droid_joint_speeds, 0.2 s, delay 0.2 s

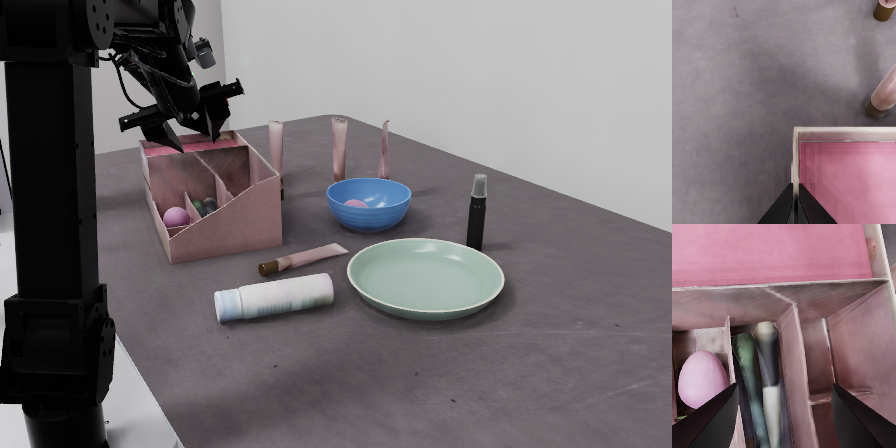R joints 54 104 86 -37 5 -21, 289 69 148, 38 43 -82, 91 -34 25, 45. L joints -12 86 54 -18 1 0, 383 223 111, 63 -13 -77, -21 -98 0, 2. Camera -55 -793 415, 52 75 -40, 82 -57 0

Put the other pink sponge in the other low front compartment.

[-0.57, 0.59, 0.85, -0.55, -0.08, 0.94, 0.46, 0.00, 0.00, 0.00, 0.00, 0.00, 0.00, 1.00]
